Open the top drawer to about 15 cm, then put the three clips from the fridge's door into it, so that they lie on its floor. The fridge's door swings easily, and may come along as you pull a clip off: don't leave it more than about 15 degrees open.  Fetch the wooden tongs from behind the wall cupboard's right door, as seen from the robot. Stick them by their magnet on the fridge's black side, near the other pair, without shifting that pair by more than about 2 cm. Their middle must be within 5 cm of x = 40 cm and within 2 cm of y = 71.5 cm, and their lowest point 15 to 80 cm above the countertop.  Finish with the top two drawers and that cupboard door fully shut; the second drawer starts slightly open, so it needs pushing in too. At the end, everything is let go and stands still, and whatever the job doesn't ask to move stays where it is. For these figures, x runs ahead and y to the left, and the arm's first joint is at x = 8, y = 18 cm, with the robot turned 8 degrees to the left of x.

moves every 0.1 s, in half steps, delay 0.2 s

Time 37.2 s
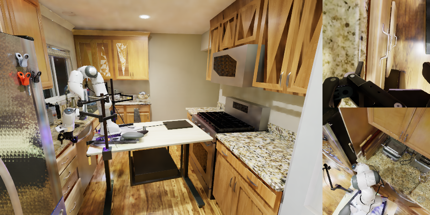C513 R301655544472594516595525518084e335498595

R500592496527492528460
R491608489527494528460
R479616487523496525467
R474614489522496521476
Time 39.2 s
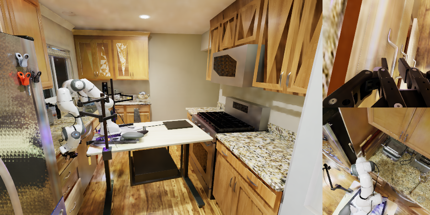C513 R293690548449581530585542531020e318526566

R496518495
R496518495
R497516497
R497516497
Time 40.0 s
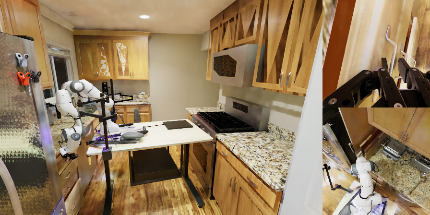C513 R293693548449581531585542531020e317529564

R500494500
R500494500
R501494502
R501494502
R501496502
R501496502
R501494502
R521496504
R542496506
R563496510
R579494512
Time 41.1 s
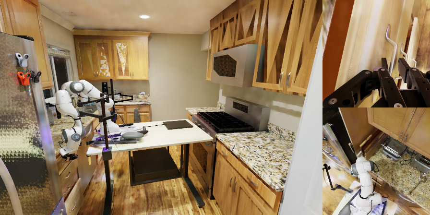C513 R293694548449580531585542531020e317530563

R591496514
R593496515
R577482509
R558468504
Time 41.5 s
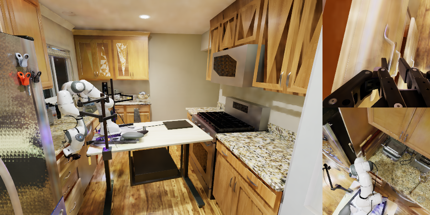C513 R300693549447579531584544532020e320530562

R541450494500504494505
R530438488498508490505
R525418477497516482519
R525404468495522474515
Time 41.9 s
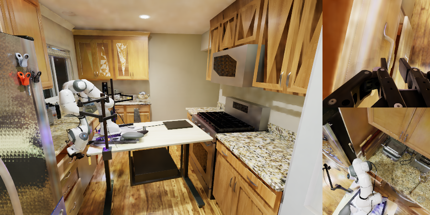C513 R308691548448580530585544530023e323527563

R524396459494526466527
R523392456492526464518
R517420473493518473515
R514452487494508481509
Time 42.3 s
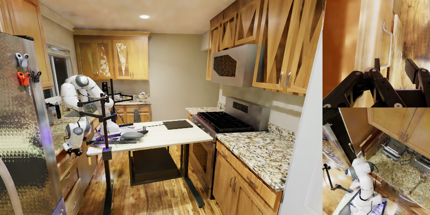C513 R311678542459584534591537519043e325518570

R516482502496502486500
R519500505499500487500
R519504503499498487500
R514502498499498487500
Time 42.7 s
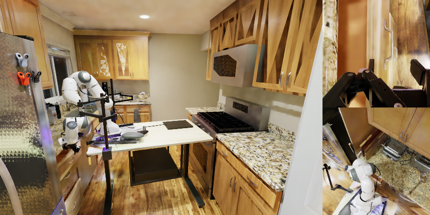C513 R311670539465587535594533512055e326511576

R510502498498498490500
R504500498500500494500
hold
hold
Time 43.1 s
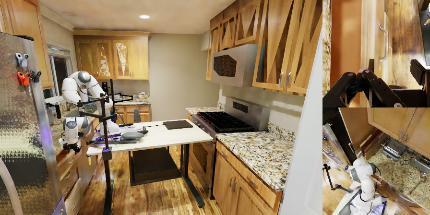C513 R313671539469589534595528513055e326511577

hold
hold
hold
hold
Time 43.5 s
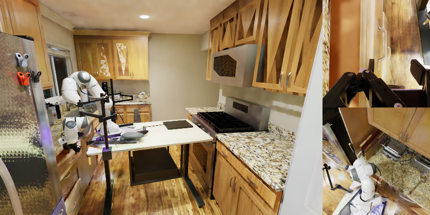C513 R313670539470589534595527513055e325511577

hold
R471498493
R443498483
R423500476
R416514475
R423530476
R449552482
R470572486
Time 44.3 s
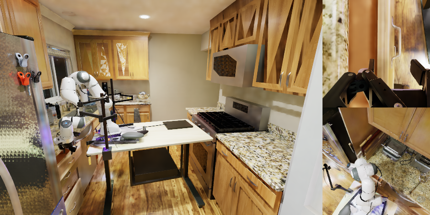C513 R304669537470589533595527512055e324511578

R494582490501498497500
R507584491
R529566492500500494500
R547548493498500490500
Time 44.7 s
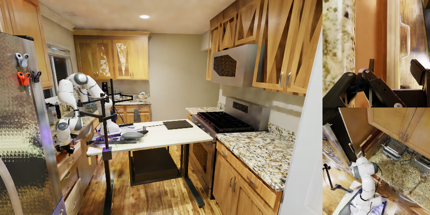C513 R300674537472590534596525513055e320515576

R559532495497500488500
R566522498497502484500
R586520503498502479500
R602520505498500475500
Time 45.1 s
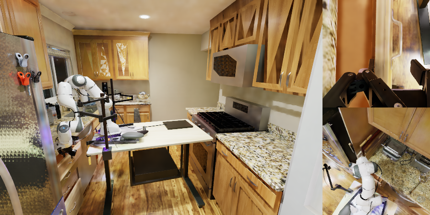C513 R304679537475591534597521513055e318518574

R600520506498500475500
R596520505498500475500
R570502501497500482500
R546484496499500487500
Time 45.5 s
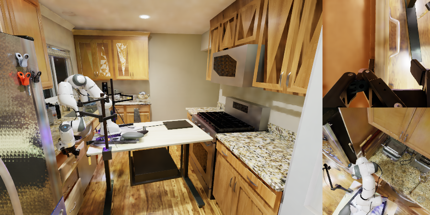C513 R314679537483592534598513513055e318518575

R526450489499500492500
R512420482
R504428488
R498448501
